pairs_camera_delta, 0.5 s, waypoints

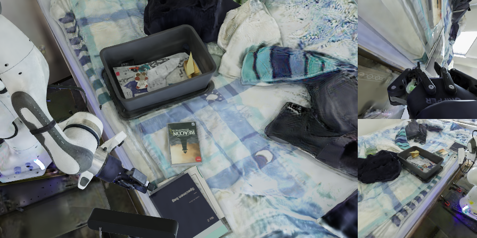R -99 217 1140, 80 49 35, 53 -29 -80, 44. Camera 1173, 0 -49 -87

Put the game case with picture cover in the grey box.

position x=+3 y=-65 z=-59 rotation rx=+0.5 ry=-16.1 rz=-8.7 grip=+4
